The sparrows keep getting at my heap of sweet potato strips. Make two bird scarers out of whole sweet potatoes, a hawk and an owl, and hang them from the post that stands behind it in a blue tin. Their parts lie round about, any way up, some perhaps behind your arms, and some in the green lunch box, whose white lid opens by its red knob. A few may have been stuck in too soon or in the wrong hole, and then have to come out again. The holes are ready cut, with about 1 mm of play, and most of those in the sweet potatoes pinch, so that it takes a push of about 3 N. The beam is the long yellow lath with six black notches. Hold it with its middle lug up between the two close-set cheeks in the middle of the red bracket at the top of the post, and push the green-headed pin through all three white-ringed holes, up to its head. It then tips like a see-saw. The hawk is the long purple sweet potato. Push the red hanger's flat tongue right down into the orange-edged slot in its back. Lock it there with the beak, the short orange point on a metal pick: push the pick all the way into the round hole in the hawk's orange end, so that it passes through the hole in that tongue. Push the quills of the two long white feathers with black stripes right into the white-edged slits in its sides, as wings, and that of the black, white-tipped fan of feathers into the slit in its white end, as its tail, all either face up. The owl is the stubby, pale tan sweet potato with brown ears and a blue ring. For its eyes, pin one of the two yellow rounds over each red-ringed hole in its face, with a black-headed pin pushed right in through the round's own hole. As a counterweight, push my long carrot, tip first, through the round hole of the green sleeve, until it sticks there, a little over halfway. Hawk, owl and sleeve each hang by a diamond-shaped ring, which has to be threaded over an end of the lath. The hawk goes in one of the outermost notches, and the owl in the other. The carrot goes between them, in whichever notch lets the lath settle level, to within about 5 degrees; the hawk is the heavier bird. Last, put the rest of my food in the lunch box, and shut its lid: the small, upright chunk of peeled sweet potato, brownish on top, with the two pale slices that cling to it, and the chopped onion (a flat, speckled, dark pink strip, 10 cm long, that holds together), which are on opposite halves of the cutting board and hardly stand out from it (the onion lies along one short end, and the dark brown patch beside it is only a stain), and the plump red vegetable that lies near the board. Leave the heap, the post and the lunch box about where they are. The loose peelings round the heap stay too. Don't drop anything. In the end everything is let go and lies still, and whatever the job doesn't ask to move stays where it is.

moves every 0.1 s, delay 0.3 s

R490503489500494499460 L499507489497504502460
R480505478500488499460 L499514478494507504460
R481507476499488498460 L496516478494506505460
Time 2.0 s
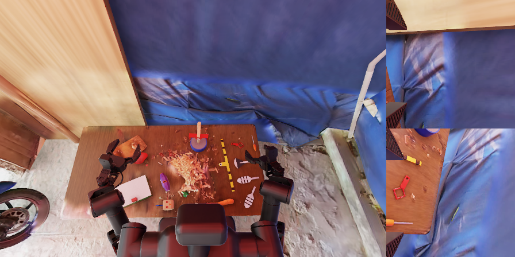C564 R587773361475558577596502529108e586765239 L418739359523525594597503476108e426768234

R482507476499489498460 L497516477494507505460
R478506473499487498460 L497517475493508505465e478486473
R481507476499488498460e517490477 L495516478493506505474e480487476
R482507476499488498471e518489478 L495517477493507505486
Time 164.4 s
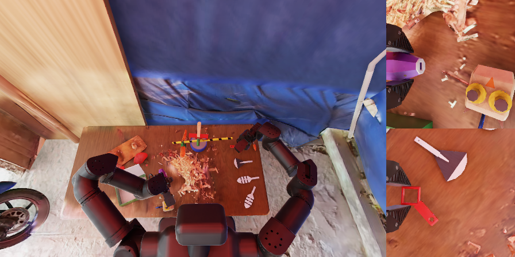C564 R577800372496600507430492571032e614712293 L457803317498594533408511462044e403679296

R488484478505488503490 L491496514508501494490
R488484478505488503490e515498482 L492496512508502494490
R486482475505487504490e515497480 L494495514510504493490
R488484478504489504490 L493497511508503494490
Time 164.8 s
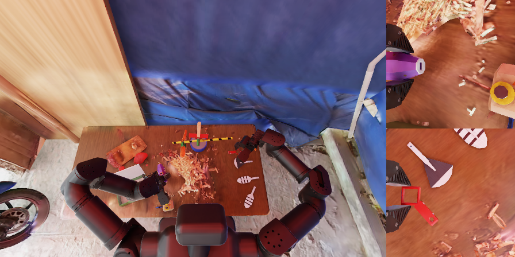C564 R572794362490599513420484557032e623709284 L455801324509589544409525468044e397677289

R488485478505488503490 L494499507507503495490
R484483476506486504490 L496499506508505495490
R487486480505489503490 L496500503506504497490
R486486481505489503490 L497502500507505497490
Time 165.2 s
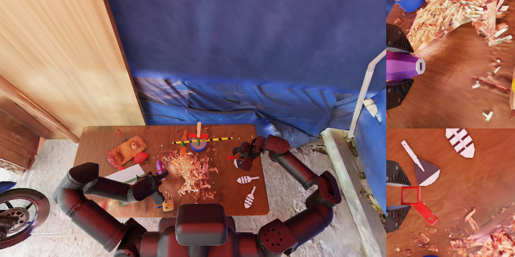C564 R566788353483597517412477542032e628707277 L454799329520582554410538476044e392678284

R481484478506485504490 L501501498509507496490e493511494
R487488484505489503490 L498505494505504498490
R486488485505489503490 L500506492506506498490
R480486481507485504490 L505505490509510497490
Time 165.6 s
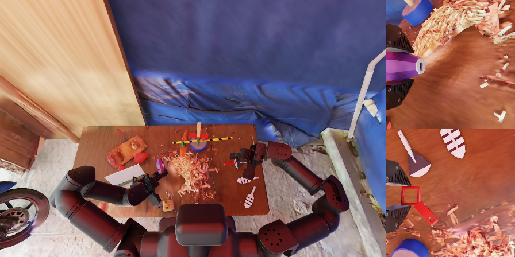C564 R560783345475595520407470523032e631705272 L454798330531574560412546489044e390679282

R485489486505489502490 L500508489505506499490
R486489486505490502490 L501507489505506499490
R480485482506486504490 L506503490508510498490
R485489486504489503490 L502506490504507499490
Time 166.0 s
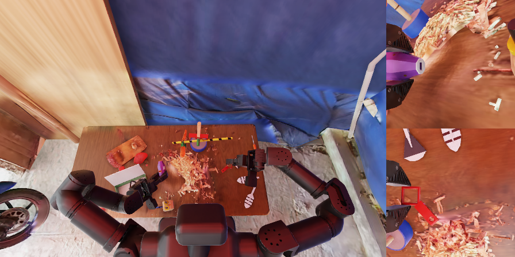C564 R553778338467592522406465504032e633703269 L455800327540566564413549504044e388684281

R485489487505489503490 L504504492504507500490
R479486482507485504490 L511500491507510499490
R485488486505490503490 L507502491504507499490
R485489487505490503490 L509501491503509500490
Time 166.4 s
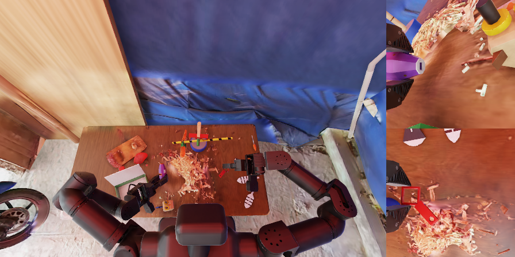C564 R546775331459589522409461487032e634702268 L457801324548559564415550517044e388688282

R479487483507485504490 L518496491506513501490
R484490487505489502490 L512498493504509501490
R483490488505489503490 L513499492503509501490
R477488484507485504490 L520495490505514502490
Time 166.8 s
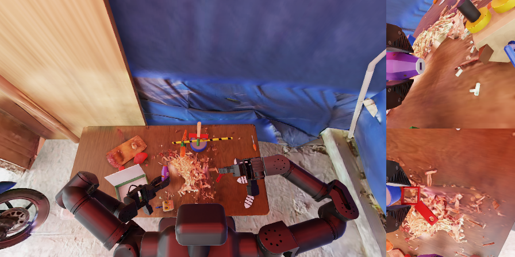C564 R539771325451585521415459468032e634701267 L461800321558554561419549533044e389690284

R471486480508482505490 L525493488506516502490
R470485480508481505490 L525493488506516502490e508496509
R471486481508482505490e492510513 L525494487506516503490e509496509
R470486481508482505490e490511514 L525492490507516503490
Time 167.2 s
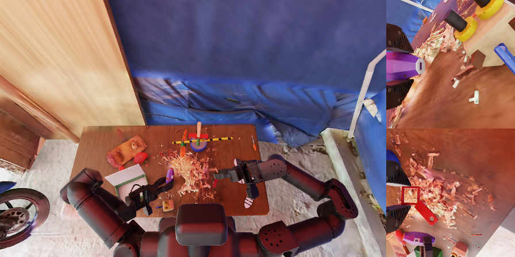C564 R530767319444581518425459449032e633701269 L468798317567551554426545550044e392690288

R470487480507482505490 L526491491507517502490
R470487480508482505490 L526491490506517502490
R470488483508482505490 L525491490506517502490
R469489483508482505490 L525490489506516501490
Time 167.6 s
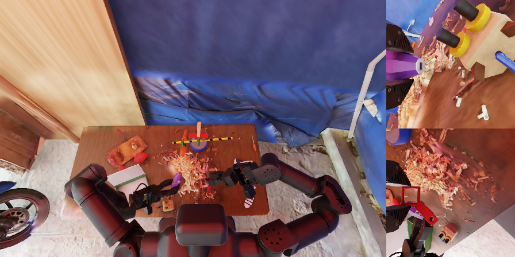C564 R519762311435576510443461427032e630704274 L478796310577550541439537570044e397688292

R467490486508482505490 L521489488503516500490
R466492487508482505490 L518489486500515499490
R465493489508482505490 L513487485498515498490e509485503
R465494491507482505490 L510487482496515497490e507486501
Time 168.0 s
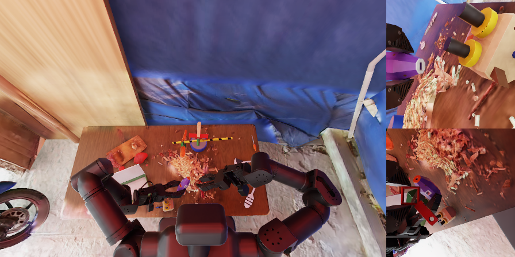C564 R506758304429571501466467412032e624708282 L487793305584549525457530585044e403684297

R464494491507482505490 L507485482494514496490
R464495490507482505490 L505486480492514496490
R465496489508482505490 L503486479492514496490
R466496489508482505490 L503486479492514496490
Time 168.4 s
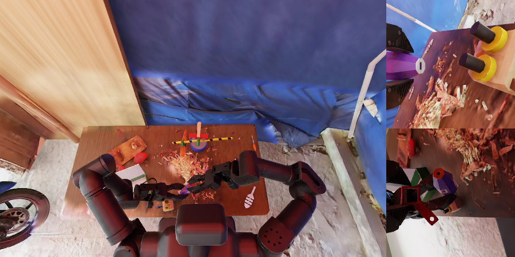C564 R493756300426566490492476403032e614712292 L492788297588547504477536591044e407679298

R473497489506485504490e473505514 L503486479491514496490
R480499491504489502490e480504510 L504486479491514496490
R489500494502494501490 L505487481492513496490
R495500496501497501490 L504489484494511497490
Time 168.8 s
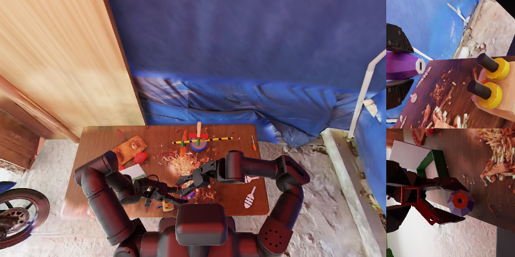C564 R479755297426563478518487402032e603714300 L493782287589541479498549587044e411674299

R498500498 L503491487495509497490
R499500498 L503494493497506498490
R501501497500499500490 L503496494498504499490
R502502496 L503496492497505499490
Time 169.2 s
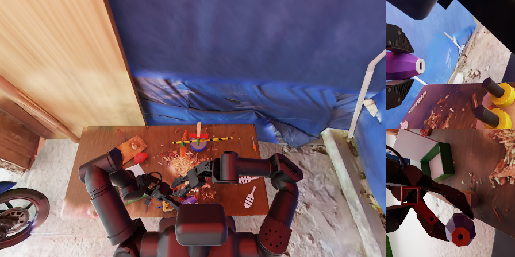C564 R475755295427563474526490404032e599715302 L493778280585533460515558580044e415673301

R503503496 L502495492497505498490
R503503497 L502496494497504498490e499503501
R503502497 L502496493497504499490
R503502498 L503495494497504498490
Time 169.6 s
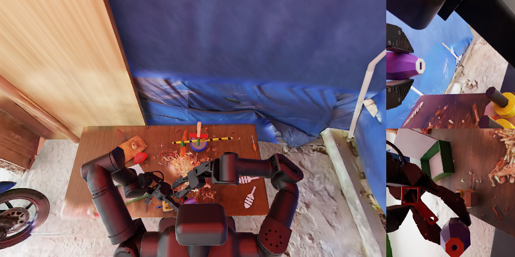C564 R476755294427563473527490404032e599715302 L494776277583530453522560577044e417672302

R502502497 L503496494498504498490
R501501498 L502498496
L502499498
L502499498
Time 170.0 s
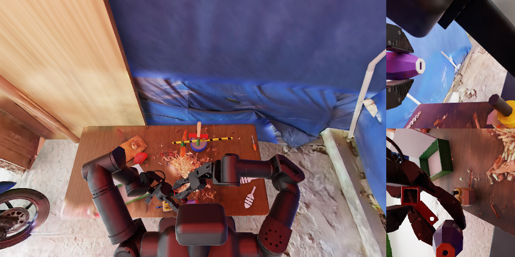C564 R477756292427563473527490404032e601716301 L494774274580527447527563573044e418673302

L502499498
L501499499
L501499499
L502499499
L502500499
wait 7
R502501500
R505503499498501501490
R506504499497501501490
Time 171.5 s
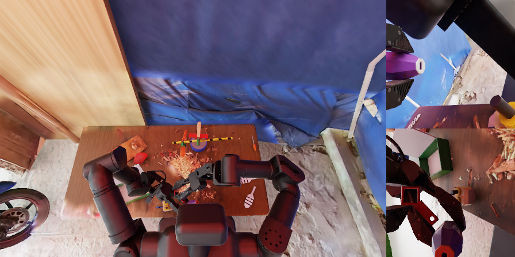C564 R477757292427563473527490404032e601716301 L494774274580526446528563572044e418673303

R504504499
R502502499
R502502498
R502503498
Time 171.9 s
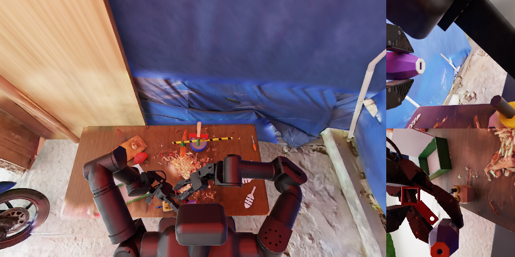C564 R479757292426562472526488404032e603717299 L494774274580526446528563572044e418673303

R502503497
R503503496
R504504495
R504504496
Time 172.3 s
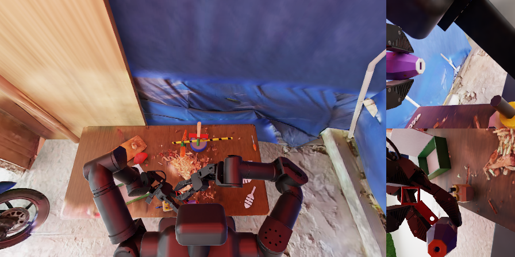C564 R479758291426561472526488404032e604717298 L494774274580526446528563572044e418673303

R504504496
R505504496
R505504496
R504504496
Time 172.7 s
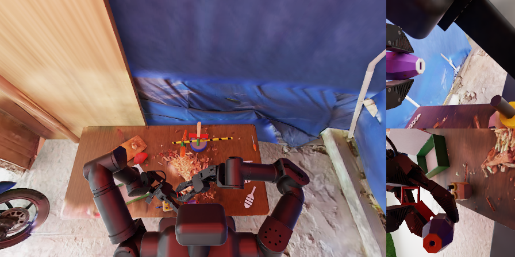C564 R481759289426561472526488404032e606717297 L494774274580526446528563572044e418673303

R504504496
R504504496
R504504496
R503504497
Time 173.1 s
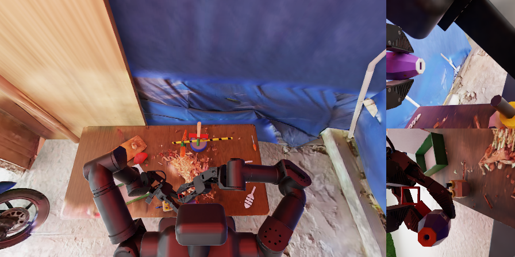C564 R482760288426561472526488404032e607718296 L494774274580526446528563572044e418673303

R503503497
R503503498
R503503498
R503503498
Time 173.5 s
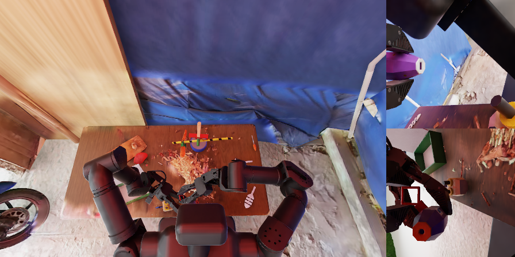C564 R484761287426561472526488404032e609718295 L494774274580526446528563572044e418673303

R503504497
R504504497
R503505497
R503505497
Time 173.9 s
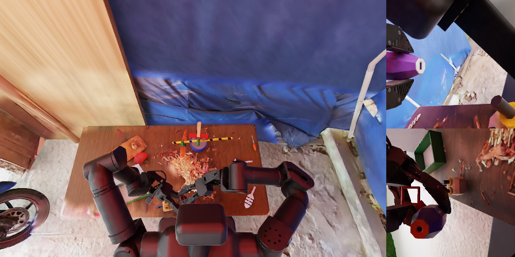C564 R484761286426561473526489404032e610718294 L494774274580526446528563572044e418673303

R503505497
R503505497
R503505497
R503505497
R503504497
R503504497
R503505497
R503505497
R502503498
R501501499500500500490
R501502499500500500514
R501502499500500500512
R501502499500500499510
hold
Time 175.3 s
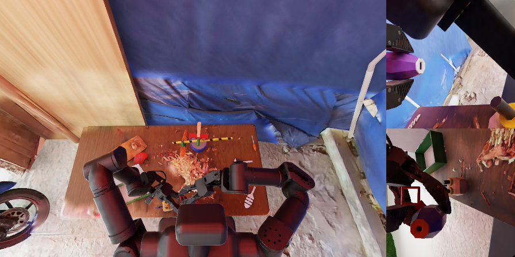C564 R484761286425561473526490404032e610718293 L494774274580526446529563572044e418674303

hold
hold
hold
R511493505500501500500
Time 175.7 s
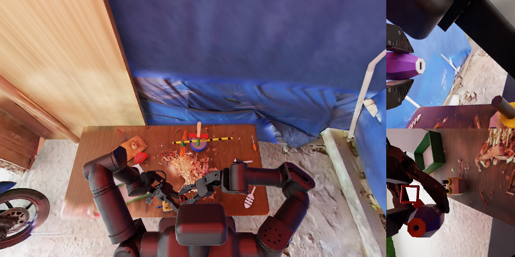C564 R485762286426561473526489404042e611718293 L494774274580526446529563572044e418673303

R523487511500502500500
R530490522501507499491
R530496525501511499491
R526499522500511499493
R527502521500512499500
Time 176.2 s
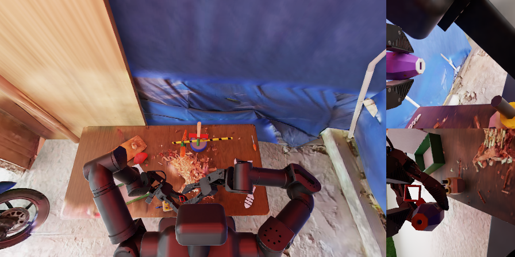C564 R490759288425561474524489404041e616715289 L494774274580526446529563572044e418673303

R528503522501513499500
R530504522500513498500
R529504522500513498500
R529505524500513499500
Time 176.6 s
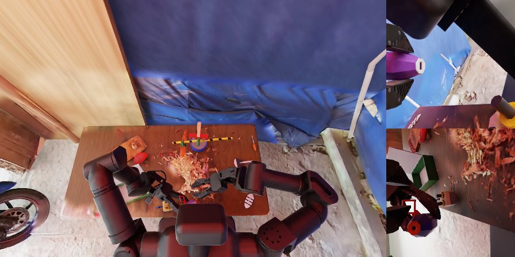C564 R502759296423562487508489401034e626710280 L494774274580526446529563572044e418673303

R529506523500513499500
R530507523500513498500
R530508523500513498500
R530508523500513498500
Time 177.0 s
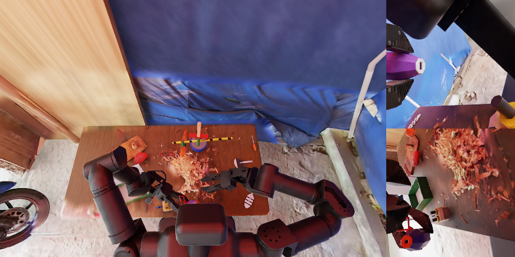C564 R513760305423564501490489401034e633704268 L494774274580526446528563572044e418673303

R530509523500513498500
R530511522500513499500
R530512522500513499500
R531513521499513498500
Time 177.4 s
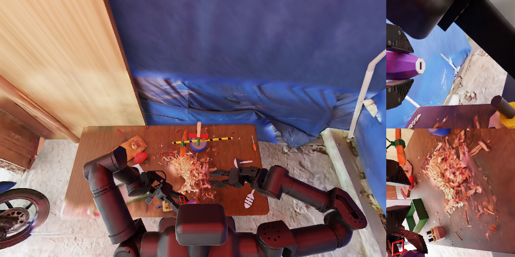C564 R525763313426565515472490404034e637699259 L494774274580526446528563572044e418673303

R531512522499514498500
R530512522500513498500
R530513521500513498500
R530513521499513499500
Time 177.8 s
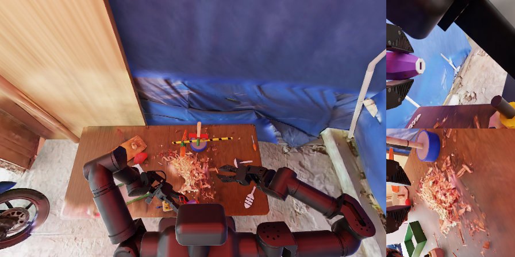C564 R536767322431567528455491411034e639695253 L494774274580526446528563572044e418673303

R531513521499513499500
R531514521500513498500
R531514521500513498500
R530515520499513498500
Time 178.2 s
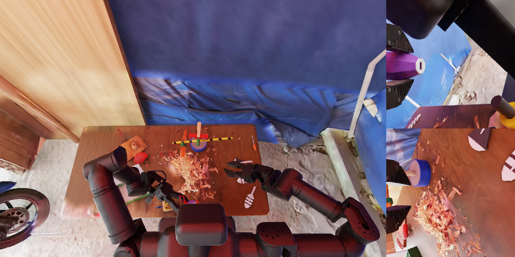C564 R548771331438568540440492421034e639692249 L494774274580526446528563572044e418673303

R519510512499508499500
R518509512500508499500
R524512517500510499500
R530515520500512499500
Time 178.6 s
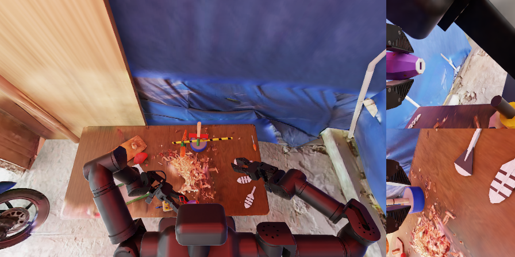C564 R559776339448569550427494432034e640692248 L494774274580526446528563572044e418673303

R518510513500508499500
R517511512499508499500
R522514516500510499500
R529517520500512499500
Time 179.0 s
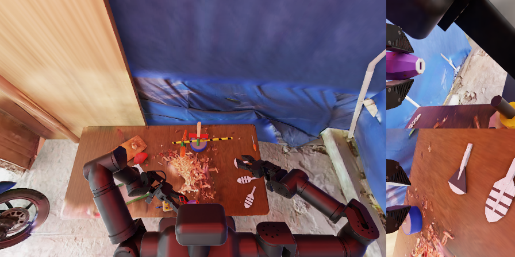C564 R569780345456569557418495442034e640693248 L494774274580526446528563572044e418673303

R517512511499507500500
R517511512500507499500
R522514516500510499500
R527519519499512499500
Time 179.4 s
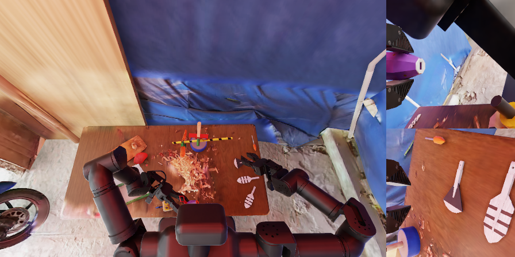C564 R577784351465570562411496454034e639694250 L494774274580526446528563572044e418673303

R517513511500507499500
R516513511500507499500
R523516515500510499500
R525518517500511499500
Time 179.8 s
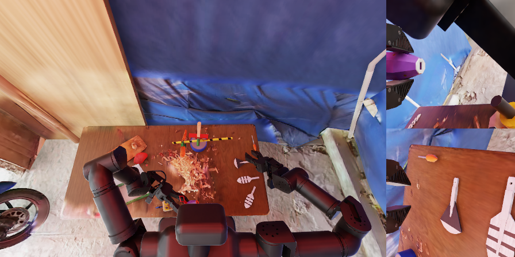C564 R586789357474570566406497466034e639697252 L494774274580526446528563572044e418673303

R517513511499507499500
R513511509499506500500
R513509510500506500500
R513509509500505499500
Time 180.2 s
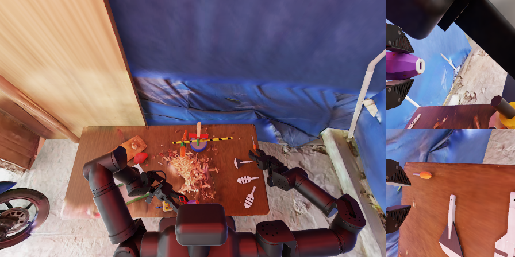C564 R594794362483571569403499478034e638700255 L494774274580526446528563572044e418673303

R511509506500504499500
R509507505500504500500
R507506504500503500500
R506505504500503499500
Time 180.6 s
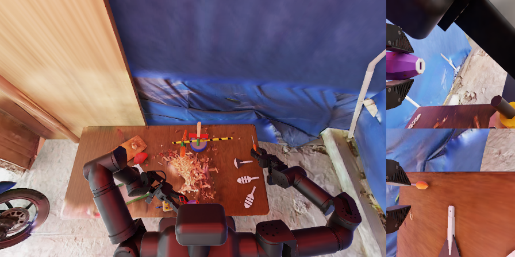C564 R599797366489571570401500485034e637703257 L494774274580526446528563572044e418673303

R506505503
R505505503500502500500
R506505503
R504504502500502500500
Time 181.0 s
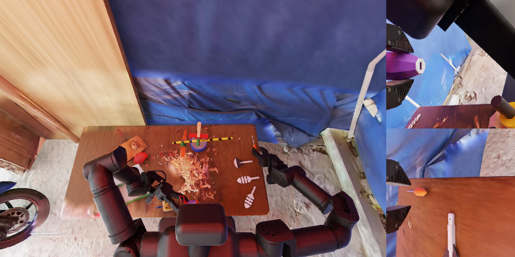C564 R602799368492571570401500489034e637704258 L494774274580526446528563572044e418673303

R502503500
R501502499
hold
hold
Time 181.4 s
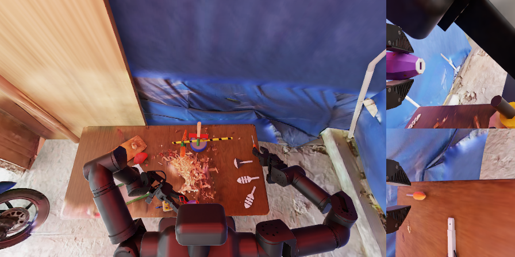C564 R603800369494570571400500491034e636705259 L494774274580526446528563572044e418673303

hold
R500503501
R500505503
R499506503
R499506503
R499507504
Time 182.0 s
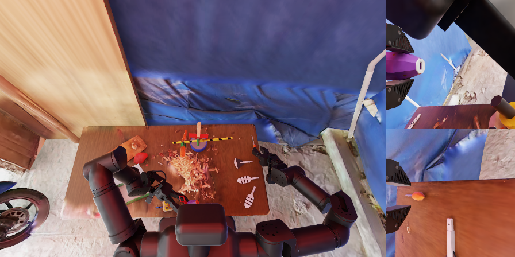C564 R603801369494570571400500492034e636705259 L494774274580526446528563572044e418673303

R499506504499501500500
R500506503
R500505504
R500504504
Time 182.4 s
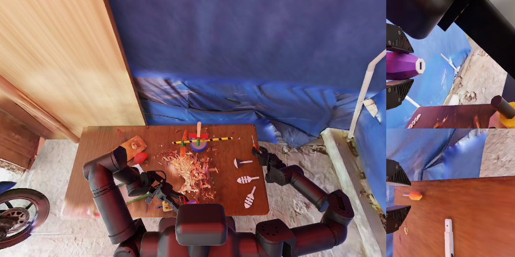C564 R603803371495571571400500492034e635707260 L494774274580526446528563572044e418673303

R499505504
R499505505
R499505504
R499505504
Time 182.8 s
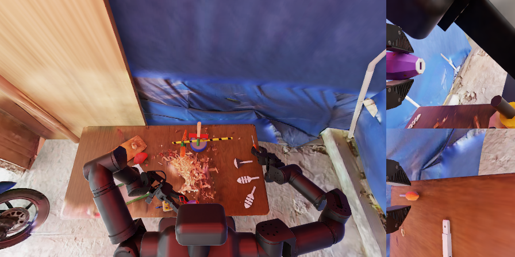C564 R603805372495571570400500493034e635709262 L494774274580526446528563572044e418673303

R499505505
R499505504
R500504505
R500504506
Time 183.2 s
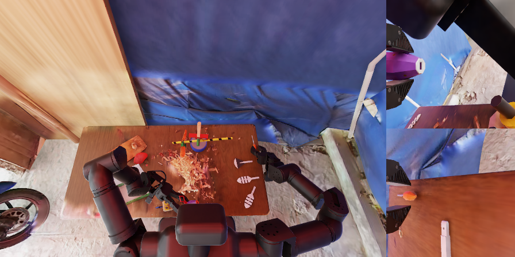C564 R603807373495571570400500493034e634711263 L494774274580526446528563572044e418673303

R499503506
R499503505
R500503506
R500503506
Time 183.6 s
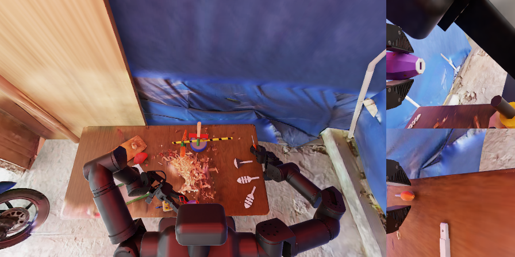C564 R602809375495571570400500493034e633712265 L494774274580526446528563572044e418673303

R500503503
R500503501
R500503500
R500503500
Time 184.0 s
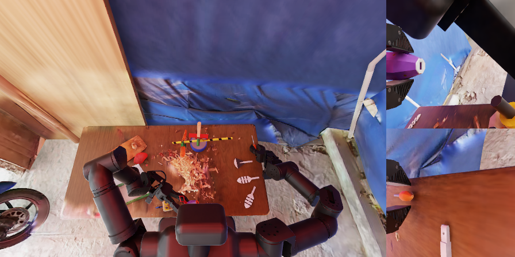C564 R602810377495571570400500493034e632714266 L494774274580526446528563572044e418673303

R500503500
R500503500
R500504499
R500505499
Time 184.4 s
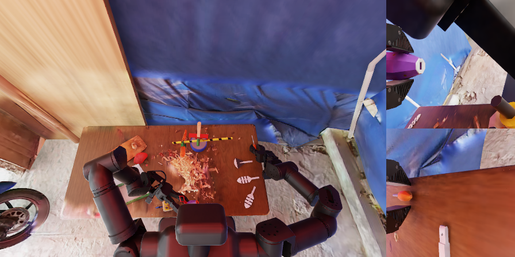C564 R602811378495571570400500493034e631714267 L494774274580526446528563572044e418673303

R500506498
R500500500500500500500
R500500500
R500500499
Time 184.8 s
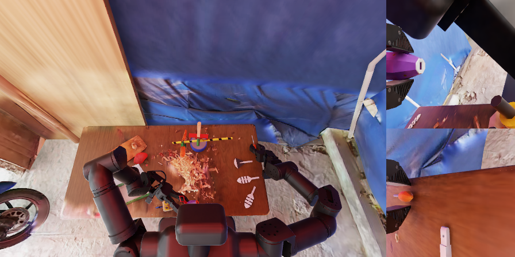C564 R603811378495570571400500493034e631714267 L494774274580526446528563572044e418673303

hold
R500499499500500500466
R500498500500500500466
R500499500500500500475
R500500500500500500484
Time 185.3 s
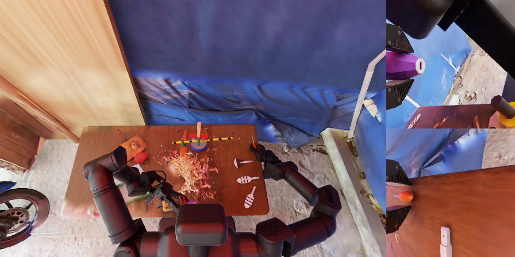C564 R603811378495570571400500493029e631714267 L494774274580526446528563572044e418673303

R500500500500500500484
R501499500500500500484
R500487499 L501500504505499499490
R499475497 L503501509510499499490
R493468491498498501490 L503500511512499498490
R487471483496497501490 L503499511512500498490
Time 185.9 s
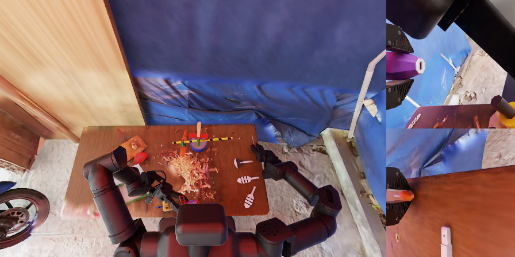C564 R602811378495571571400500493016e632714267 L494774274580527446528562573044e418673302

R489479487497498501490 L502499508508500499490
R487482485496497501490 L503499507507499499490
R485482479495496501490 L503499507507499498490
R482478477495496502490 L503499508508500498490
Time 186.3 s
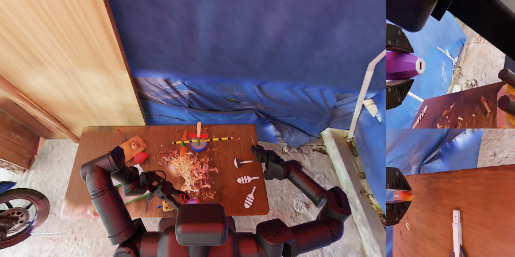C564 R599801373492574567400498491016e634708263 L495775278581533451529550582044e417672301

R489484486497498501490 L501500506505500499490
R489485486497497501490 L502499507506500499490
R485484478495496501490 L503499508508500499490
R482480475494496502490 L503498509509499498490
